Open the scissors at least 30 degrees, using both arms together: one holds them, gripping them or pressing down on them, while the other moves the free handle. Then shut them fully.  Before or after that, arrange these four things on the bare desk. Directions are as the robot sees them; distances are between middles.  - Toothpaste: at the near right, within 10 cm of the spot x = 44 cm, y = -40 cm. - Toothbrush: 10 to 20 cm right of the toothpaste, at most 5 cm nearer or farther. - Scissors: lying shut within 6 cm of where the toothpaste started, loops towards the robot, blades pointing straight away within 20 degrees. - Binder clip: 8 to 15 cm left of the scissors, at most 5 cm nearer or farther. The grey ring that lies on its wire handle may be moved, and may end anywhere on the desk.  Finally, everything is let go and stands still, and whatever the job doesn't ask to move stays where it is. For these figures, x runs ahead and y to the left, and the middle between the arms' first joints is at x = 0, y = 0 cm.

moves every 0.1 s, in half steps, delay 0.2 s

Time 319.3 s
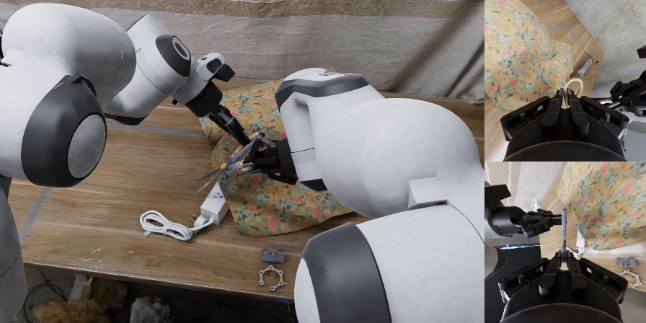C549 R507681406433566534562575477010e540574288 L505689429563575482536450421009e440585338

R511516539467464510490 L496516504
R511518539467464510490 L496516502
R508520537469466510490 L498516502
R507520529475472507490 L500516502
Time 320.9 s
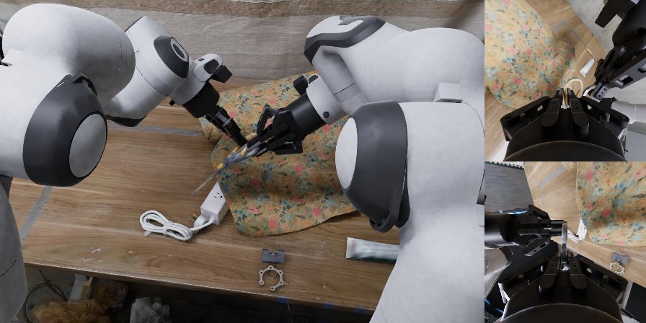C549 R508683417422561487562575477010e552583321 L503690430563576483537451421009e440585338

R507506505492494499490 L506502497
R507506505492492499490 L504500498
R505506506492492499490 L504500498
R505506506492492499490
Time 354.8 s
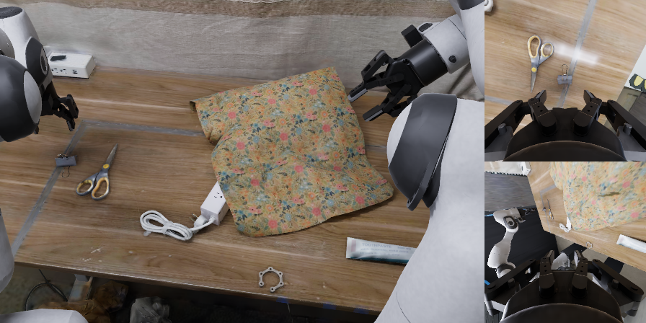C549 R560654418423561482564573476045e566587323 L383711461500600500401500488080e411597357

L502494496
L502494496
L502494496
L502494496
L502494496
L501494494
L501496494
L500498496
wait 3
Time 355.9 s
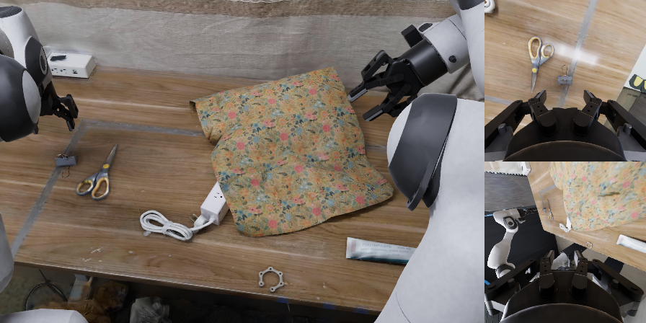C549 R560654418423561482564573476045e566587323 L383711460500600500401500488080e411597356

hold
hold
hold
hold
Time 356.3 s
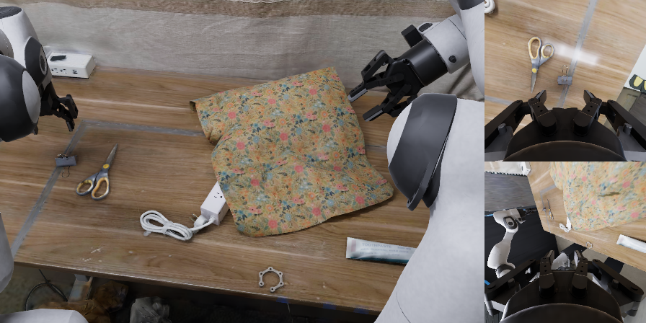C549 R560654418423561482564573476045e566587323 L383711460500600500401500488080e411597356

done
